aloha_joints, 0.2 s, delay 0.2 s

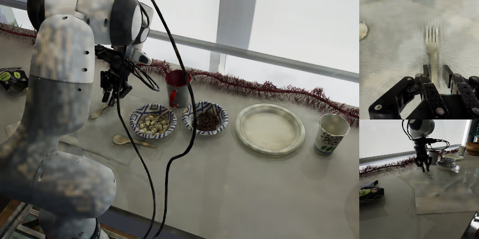R joints 6 38 9 -101 13 107 27, 483 194 25, -56 18 -81, 33 94 -2, 29. Camera -268 -374 912, 63 25 -73, 37 -93 0
[0.099, 0.658, 0.149, -1.768, 0.229, 1.869, 0.475, 0.33]

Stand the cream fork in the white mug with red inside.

[0.100, 0.657, 0.147, -1.777, 0.230, 1.891, 0.457, 0.33]
